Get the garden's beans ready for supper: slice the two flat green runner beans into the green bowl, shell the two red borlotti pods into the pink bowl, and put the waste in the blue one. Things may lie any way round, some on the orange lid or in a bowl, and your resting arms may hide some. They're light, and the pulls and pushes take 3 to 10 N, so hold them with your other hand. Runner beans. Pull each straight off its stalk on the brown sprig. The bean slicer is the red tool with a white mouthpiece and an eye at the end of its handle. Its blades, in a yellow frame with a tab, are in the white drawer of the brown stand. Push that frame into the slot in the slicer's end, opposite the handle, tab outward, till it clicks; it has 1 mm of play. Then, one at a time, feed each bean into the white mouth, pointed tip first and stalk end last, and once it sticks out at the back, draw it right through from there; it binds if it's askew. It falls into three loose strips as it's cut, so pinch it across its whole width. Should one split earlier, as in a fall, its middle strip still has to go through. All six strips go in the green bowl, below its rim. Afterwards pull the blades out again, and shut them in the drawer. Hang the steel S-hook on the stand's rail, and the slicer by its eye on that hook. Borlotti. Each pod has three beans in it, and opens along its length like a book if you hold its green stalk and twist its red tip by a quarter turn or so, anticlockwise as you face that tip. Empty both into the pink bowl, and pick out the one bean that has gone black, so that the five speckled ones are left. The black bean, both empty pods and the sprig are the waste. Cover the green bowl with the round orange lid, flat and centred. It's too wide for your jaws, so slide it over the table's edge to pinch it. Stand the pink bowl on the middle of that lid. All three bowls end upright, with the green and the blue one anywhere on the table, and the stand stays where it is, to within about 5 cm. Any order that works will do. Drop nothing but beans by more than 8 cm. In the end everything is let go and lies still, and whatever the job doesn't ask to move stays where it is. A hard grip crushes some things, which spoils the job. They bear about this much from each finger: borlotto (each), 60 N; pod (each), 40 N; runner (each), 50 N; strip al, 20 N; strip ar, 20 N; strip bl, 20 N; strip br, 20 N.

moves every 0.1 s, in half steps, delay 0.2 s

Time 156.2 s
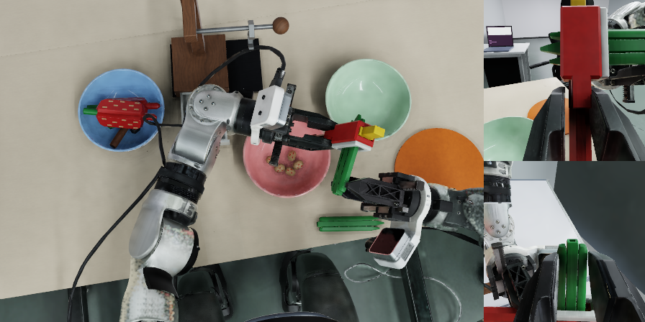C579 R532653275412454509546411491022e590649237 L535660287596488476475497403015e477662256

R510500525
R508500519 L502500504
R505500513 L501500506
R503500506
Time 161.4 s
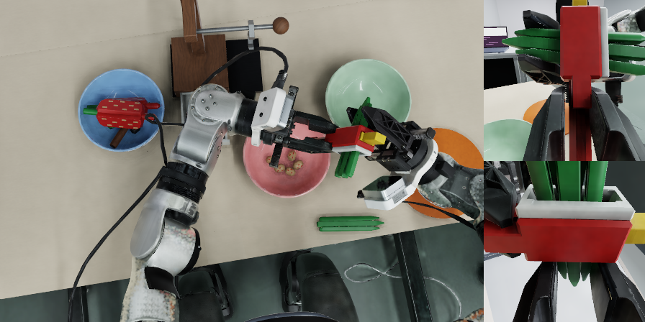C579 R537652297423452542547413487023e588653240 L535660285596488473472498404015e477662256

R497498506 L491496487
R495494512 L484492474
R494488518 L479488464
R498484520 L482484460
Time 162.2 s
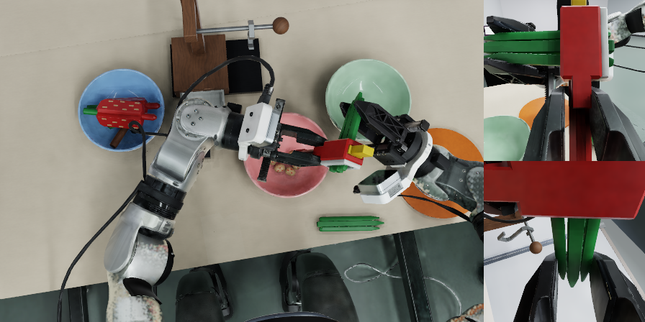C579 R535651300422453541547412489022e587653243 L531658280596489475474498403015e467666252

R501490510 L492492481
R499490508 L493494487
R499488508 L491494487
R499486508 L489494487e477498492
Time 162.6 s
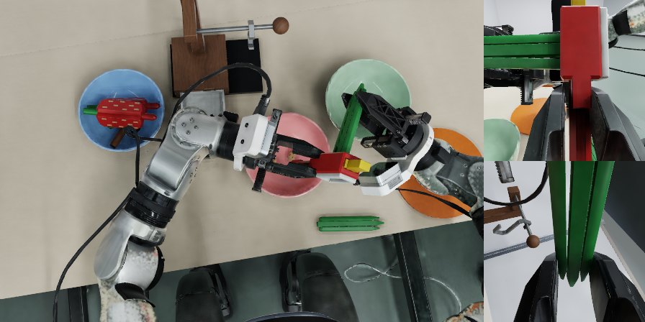C579 R535650302422454542546412488022e586653244 L530657276596490473472499404015e464667250

R499488508 L489492485e477496492
R497488508 L491494485
R497488506 L497492488
R500490504 L497496494
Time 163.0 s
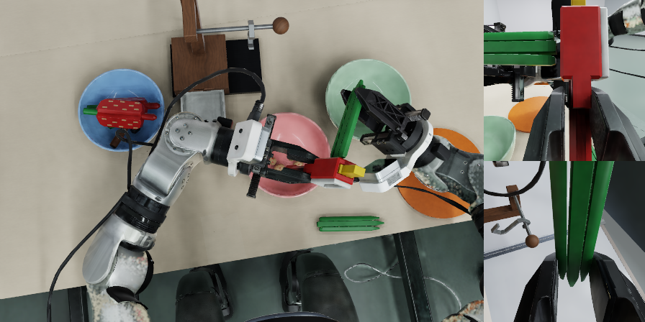C579 R535650303422454542546412488022e586653244 L528657274596490473473499404015e461667249

R502490504
R502490502
R500490502
R500490502
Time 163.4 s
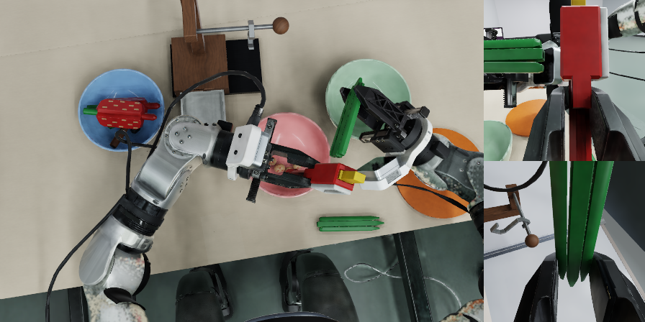C579 R535650303422454543546412488022e585653245 L528656273596489472472499404015e460667248

R500490500
R500494500
hold
hold
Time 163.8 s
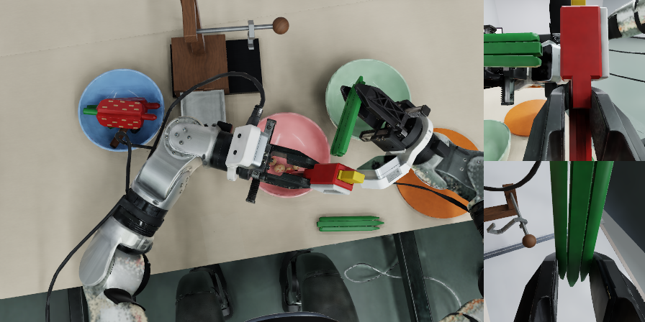C579 R535649304423453542547412488022e585653245 L528656273596489473472498404015e460667248

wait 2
R511526513488510475500
R520554524479520452500
R529576531470528437500
R529586531466530434500
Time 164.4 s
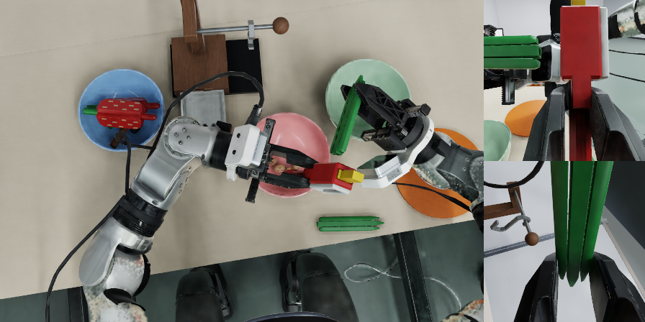C579 R537651305420465548534407489022e587651244 L528656273596488473473498404015e460667248

R531584531464530434500
R533582529462530434500
R535576528460528434500
R536568524458528436500
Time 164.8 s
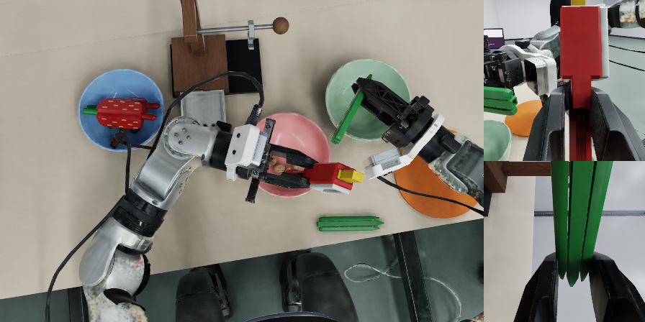C579 R542665310424508564495400507022e590644241 L528656273596488473473498404015e460667248

R538562520454526437500
R543558516450524437500
R545550514448524439500
R545550509446524440500
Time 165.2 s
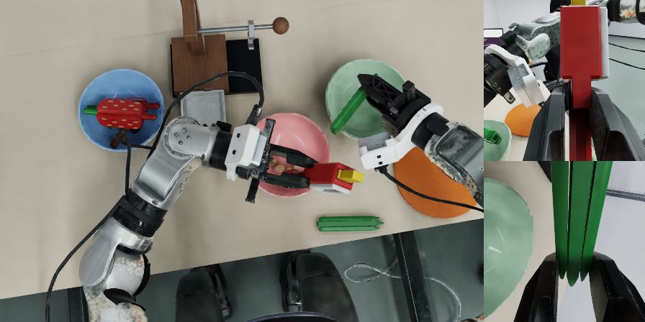C579 R547674314445551566461414534022e588640244 L528656273596488473473498404015e460667248

R551550509444526440500
R554548507444526440500
R556548508444526438500
R560544508444526436500
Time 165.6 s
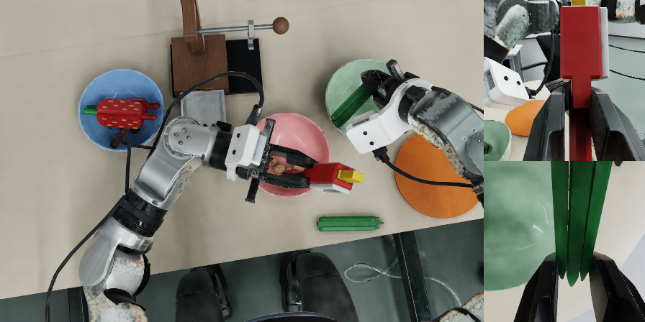C579 R550680316473583548443446561022e582640253 L528656273596488473473498404015e460667248

R550532505462518456500
R540518500482512474500
R532508497495506487500
R514502499499502492500
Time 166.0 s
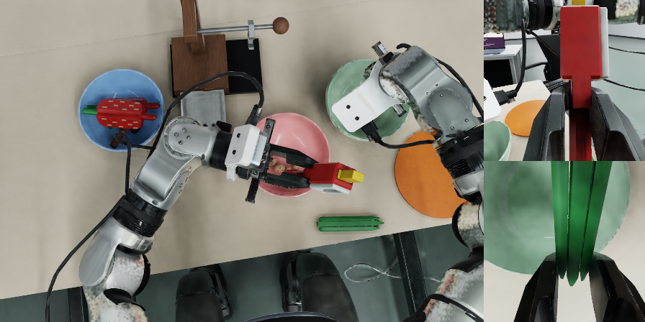C579 R556685317500596528440478577022e573640261 L528656273596488473473498404015e460667248

R512502501
R512502501
R506500503
hold
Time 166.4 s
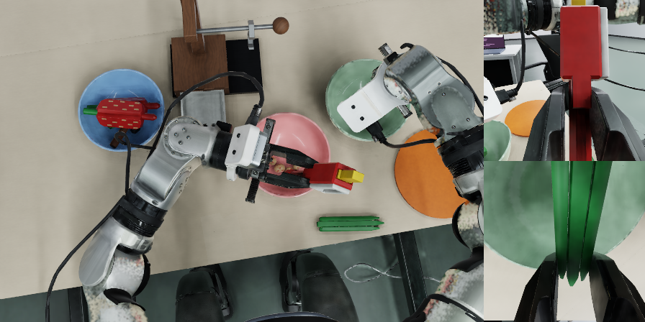C579 R557686317503596527440480577022e573640261 L528656273596488473473498404015e460667248

hold
hold
R500516502
R500530504
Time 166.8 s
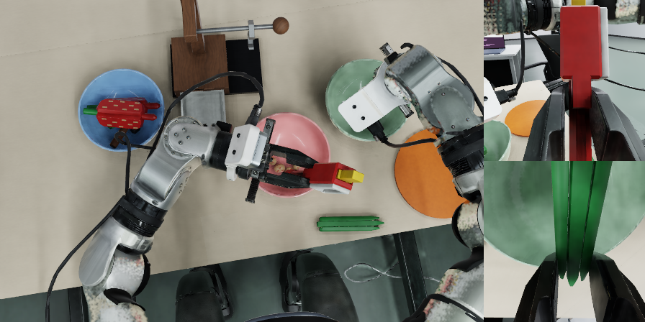C579 R558685317504596527440480577022e572640262 L528656273596488473473498404015e460667248

R500532504
R504532500
R504528500
R502528500
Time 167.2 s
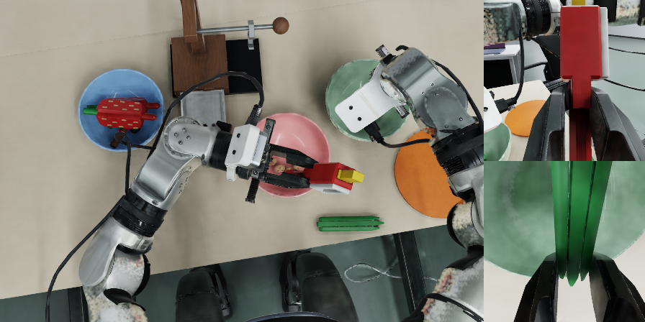C579 R557689318503596528440480577022e571642262 L528656273596488473473498404015e460667248

R502524500
R504522500
R504522498
R502522496
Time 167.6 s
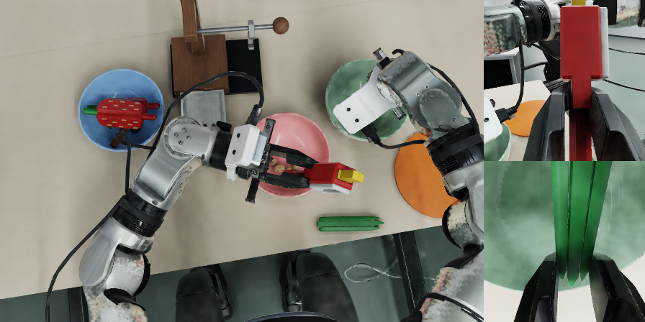C579 R557693318503596528440479577022e571643262 L528656273596488473473498404015e460667248

R502520496
R502514498500500500514
R502510498500500500514
R504508496500502500509
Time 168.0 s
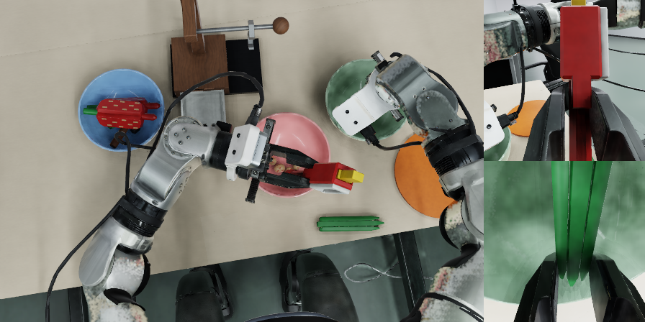C579 R557695318503596528439479577026e570644262 L528656273596488473473498404015e460667248

R504506496
R504506496
R502504498
R502504498
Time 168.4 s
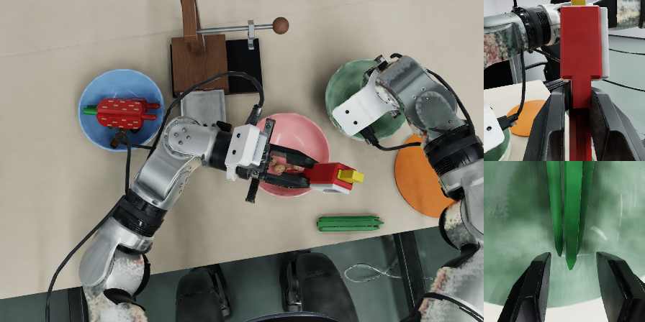C579 R558696318503596528440479577035e570644262 L528656273596488473473498404015e460667248

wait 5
R500472496500500502500 L460500514502476498490
R499444494 L419500526504454498490
R484428474502510518500 L392494532506440499490
R464430458505520535500 L395480530510440497490
